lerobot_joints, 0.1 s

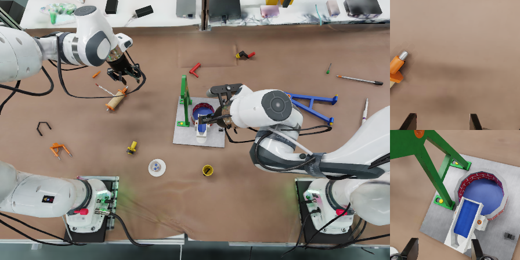R joints 23 -8 39 -142 -6 164 55, 271 -11 240, 28 38 -88, 29 -91 -30, 58. L joints -8 8 -9 -126 -8 132 -19, 501 343 155, -7 -8 -99, 12 -99 7, 57. Camera -10 28 930, 33 2 -94, 0 -100 -3
{"right_j1.pos": 23.0, "right_j2.pos": -7.6, "right_j3.pos": 39.1, "right_j4.pos": -141.8, "right_j5.pos": -6.0, "right_j6.pos": 164.3, "right_j7.pos": 54.7, "right_grip.pos": 69, "left_j1.pos": -8.0, "left_j2.pos": 8.4, "left_j3.pos": -9.4, "left_j4.pos": -126.5, "left_j5.pos": -8.0, "left_j6.pos": 132.3, "left_j7.pos": -19.3, "left_grip.pos": 67}

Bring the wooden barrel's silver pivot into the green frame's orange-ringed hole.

{"right_j1.pos": 23.0, "right_j2.pos": -7.6, "right_j3.pos": 39.1, "right_j4.pos": -141.8, "right_j5.pos": -6.0, "right_j6.pos": 164.3, "right_j7.pos": 54.7, "right_grip.pos": 69, "left_j1.pos": -5.7, "left_j2.pos": 5.2, "left_j3.pos": -8.5, "left_j4.pos": -130.1, "left_j5.pos": -4.3, "left_j6.pos": 132.9, "left_j7.pos": -3.7, "left_grip.pos": 66}
